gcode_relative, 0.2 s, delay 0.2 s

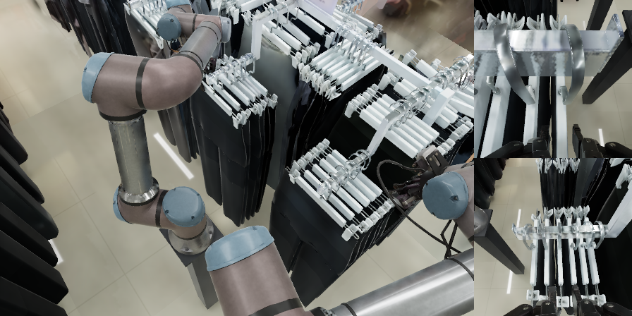R 417 -116 1322, 0 47 -88, 100 1 0, 21. L 343 627 1145, -1 -43 -90, -100 1 1, 29. Camera -163 -208 2127, 34 43 -84, 79 -62 0

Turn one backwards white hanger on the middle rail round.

T1 G91 G1 X0.0 Y0.0 Z0.0 A0.0 B0.0 C0.0 S20.3
T2 G91 G1 X-0.1 Y-0.9 Z-2.0 A0.0 B0.0 C0.0 S29.1
